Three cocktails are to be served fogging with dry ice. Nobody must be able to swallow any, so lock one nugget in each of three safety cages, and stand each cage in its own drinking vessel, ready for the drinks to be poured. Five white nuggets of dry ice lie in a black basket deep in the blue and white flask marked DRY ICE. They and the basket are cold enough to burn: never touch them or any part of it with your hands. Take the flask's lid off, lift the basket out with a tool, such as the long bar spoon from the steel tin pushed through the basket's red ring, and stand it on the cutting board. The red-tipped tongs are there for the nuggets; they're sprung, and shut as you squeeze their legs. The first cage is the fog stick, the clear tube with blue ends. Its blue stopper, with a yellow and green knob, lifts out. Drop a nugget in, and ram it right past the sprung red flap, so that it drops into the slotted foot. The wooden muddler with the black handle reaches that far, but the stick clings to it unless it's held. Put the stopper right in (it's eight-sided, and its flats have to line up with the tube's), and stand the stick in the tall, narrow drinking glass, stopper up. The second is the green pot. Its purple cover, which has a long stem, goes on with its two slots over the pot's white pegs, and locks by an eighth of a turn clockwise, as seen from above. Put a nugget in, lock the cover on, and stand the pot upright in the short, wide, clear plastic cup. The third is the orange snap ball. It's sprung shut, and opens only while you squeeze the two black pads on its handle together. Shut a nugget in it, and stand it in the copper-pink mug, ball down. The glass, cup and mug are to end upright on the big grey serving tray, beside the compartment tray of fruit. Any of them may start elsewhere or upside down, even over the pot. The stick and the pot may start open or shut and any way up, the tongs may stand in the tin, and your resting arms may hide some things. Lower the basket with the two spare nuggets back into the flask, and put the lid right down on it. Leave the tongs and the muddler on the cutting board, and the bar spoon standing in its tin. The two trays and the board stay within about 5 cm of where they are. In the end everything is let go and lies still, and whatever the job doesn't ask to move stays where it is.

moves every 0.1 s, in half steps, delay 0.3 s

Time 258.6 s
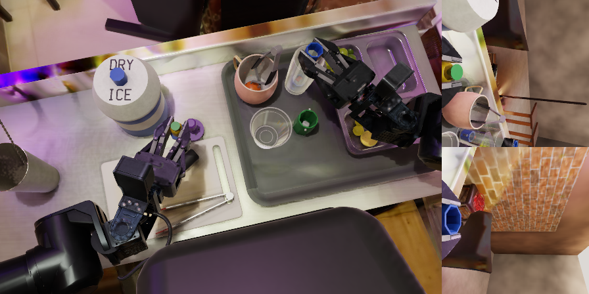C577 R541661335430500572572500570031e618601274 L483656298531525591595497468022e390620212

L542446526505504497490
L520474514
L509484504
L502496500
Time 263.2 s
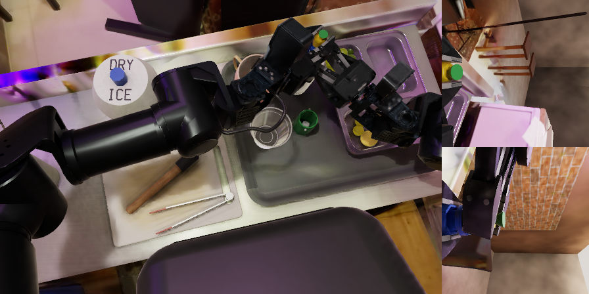C577 R541661335431500572572500569031e618601274 L546650334569525568570501428026e432624259

L500506498
L501506496
L501506496
L501504496
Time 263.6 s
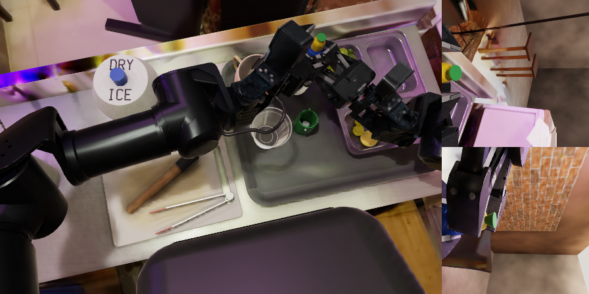C577 R541661335431500572572500569031e618601274 L545651334569525568570501429047e431624259

L498484491
L492464488
L488434488500500500511
L484418487500500500511
L491442492502502498508
L496478499
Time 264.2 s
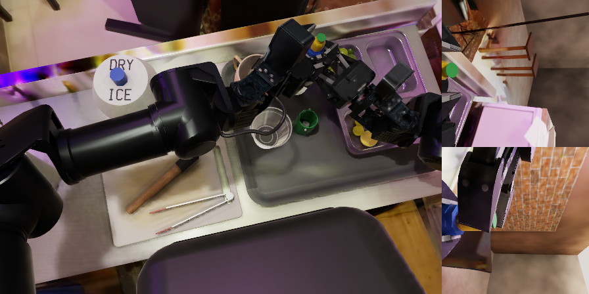C577 R541661335431500572572500569031e618601274 L544646332569527568570500429050e429622259

hold
hold
hold
hold
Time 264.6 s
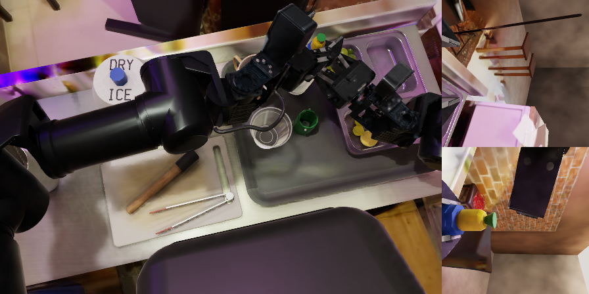C577 R541661335430500572572500570031e618601274 L543638331569526567570501428057e424619259

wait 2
L486510487500500502500e485500493
L448534460499498506500e448498474
L407560422496498511500e408494448
L383574387490498512500e386488424
L384566371486498510500e388480412
L404548381485498505500e407476418
L438526417489498502500e442482442
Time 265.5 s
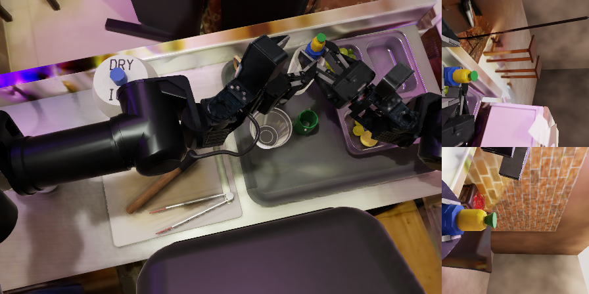C577 R541661335430500572572500570031e618601274 L527648318567531568571503429057e412618251

L474510465e476492475
L496502491
hold
hold
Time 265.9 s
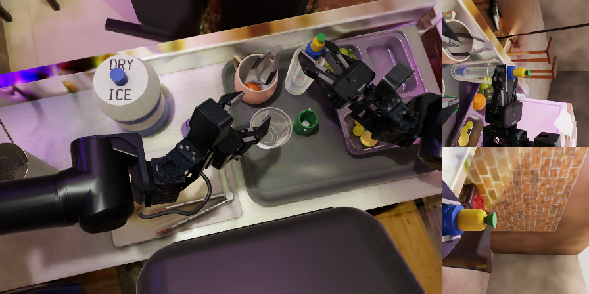C577 R541661335430500572572500570031e618601274 L513654301565538566571500430057e398614239

hold
L460536507495494503500e486496479
L364614509488484510500e452488428
L277676493483478517500e430474383
L340628485485484514500e456482419
L397580475490490510500e477486449
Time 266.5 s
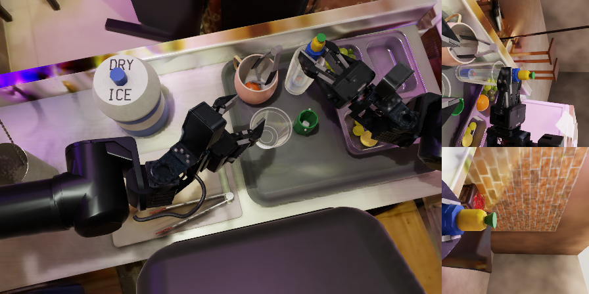C577 R541661335430500572572500570031e618601274 L503662302562540567574499432057e395613234

L456530488e490492476
L469524492495496505500
hold
hold
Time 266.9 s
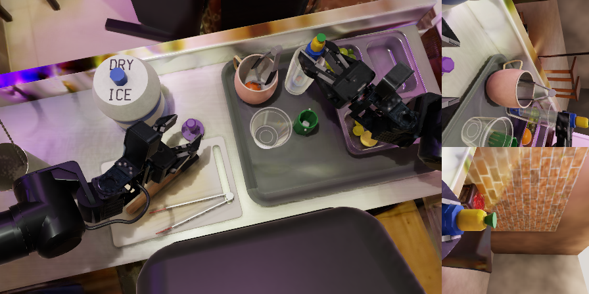C577 R541661335430500572572500570031e618601274 L478681298553550569579500439057e387610221

L497500504
L497500504
hold
hold
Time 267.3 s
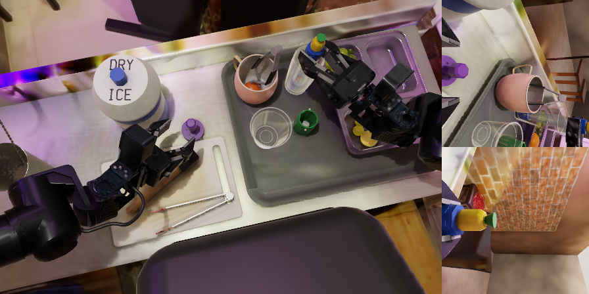C577 R541661335430500572572500570031e618601274 L478682298553550569579500439057e387610221

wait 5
L505508507500504500500
L509516516500508500500
L509514516502508500500
L509512516502508498500
L513516517500508498500
L513520519500506500500
L515518517500506500500
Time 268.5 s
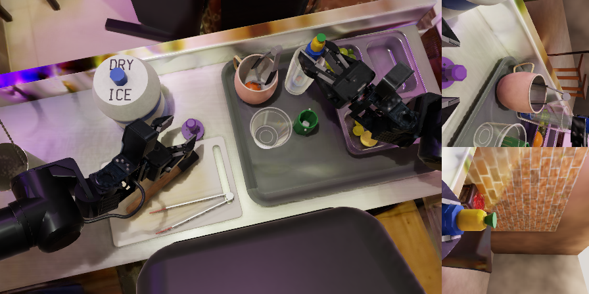C577 R541661335430500572572500570031e618601274 L479685301557550566576500435057e389612223

L516518515
L516518515
L518520513
L513512506
